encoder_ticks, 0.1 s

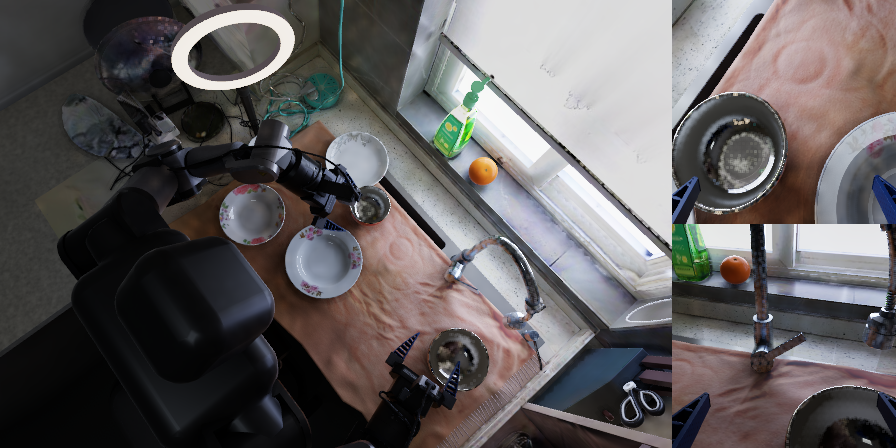R joints 29 -13 -30 -132 96 -44 33, 342 -322 153, 94 24 -25, 26 -97 3, 101. L joints -31 38 -17 -120 -122 -78 -75, 410 65 128, 38 -56 -74, -87 -50 -7, 101. Camera 167 -181 1129, 19 23 -96, 78 -63 0
2382,1903,1710,548,3141,1549,2427,101,1698,2485,1853,688,659,1163,1195,101

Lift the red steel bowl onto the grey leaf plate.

2382,1903,1710,548,3141,1549,2427,101,1698,2485,1853,688,659,1163,1195,98
